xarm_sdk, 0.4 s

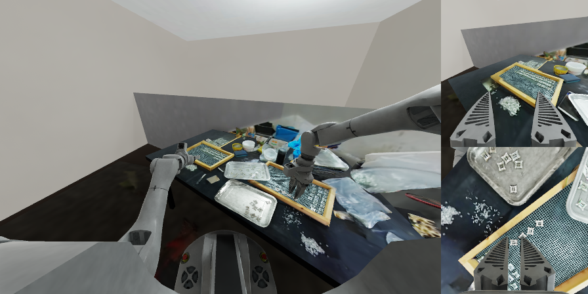R 266 -383 40, 0 0 -100, 99 15 0, 33. L 511 231 139, 90 0 -44, 0 -100 0, 119. Base. Camera -242 23 595, 89 0 -45, 0 -100 0
right.set_servo_cartesian([266.3, -382.7, 39.6, -179.8, -0.3, 98.6])
right.set_gripper_position(231)
left.set_servo_cartesian([511.2, 231.4, 139.0, 179.8, -64.0, 0.2])
left.set_gripper_position(840)
base.move(0.0, 0.0, 0.0)

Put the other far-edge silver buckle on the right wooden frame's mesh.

right.set_servo_cartesian([256.7, -343.0, 63.7, -179.9, -0.4, 99.2])
right.set_gripper_position(197)
left.set_servo_cartesian([511.3, 231.4, 138.9, 179.8, -63.9, 0.2])
base.move(-0.2, 0.0, 0.0)
